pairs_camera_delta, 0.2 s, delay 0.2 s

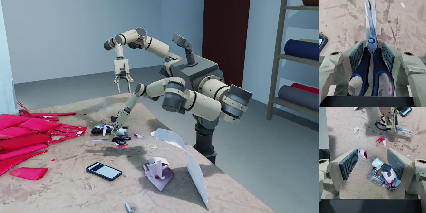R -202 -87 1813, 15 98 -15, -96 10 -27, 51. L -258 164 1676, -50 81 31, 6 -32 94, 34. Base. Head -8 58. Camera 808, 0 -94 -34

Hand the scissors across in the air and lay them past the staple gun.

R: position x=+0 y=+0 z=+0 rotation rx=+0.0 ry=+0.0 rz=+0.0 grip=-2 | L: position x=+22 y=-48 z=+22 rotation rx=-0.8 ry=+15.4 rz=+6.4 grip=-34 | base forward=+0 left=+0 turn_left=+0.0 | head pan=+0.1 tilt=+0.1
